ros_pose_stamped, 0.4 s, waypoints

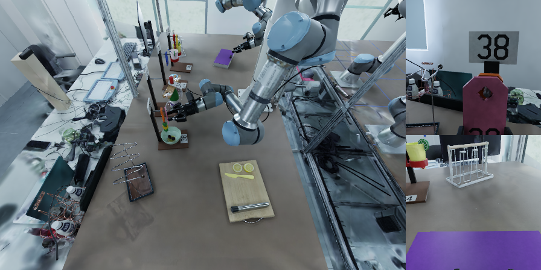R 144 -590 118, 82 -26 -52, -30 -95 0, 54. L 610 427 241, 93 31 -21, 32 -95 0, 47. Camera 403 1107 996, 1 -59 -80, -100 -4 2
right_pose: {position: {x: 0.1441, y: -0.5898, z: 0.1183}, orientation: {x: 0.861, y: -0.131, z: 0.486, w: 0.074}}
right_gripper: {position: 0.0543}
left_pose: {position: {x: 0.6102, y: 0.4266, z: 0.2411}, orientation: {x: -0.768, y: -0.127, z: -0.619, w: 0.102}}
left_gripper: {position: 0.0472}

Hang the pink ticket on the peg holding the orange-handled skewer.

right_pose: {position: {x: 0.1442, y: -0.5898, z: 0.1183}, orientation: {x: 0.861, y: -0.132, z: 0.485, w: 0.075}}
right_gripper: {position: 0.0540}
left_pose: {position: {x: 0.6154, y: 0.4256, z: 0.2396}, orientation: {x: -0.768, y: -0.127, z: -0.619, w: 0.102}}
left_gripper: {position: 0.0077}
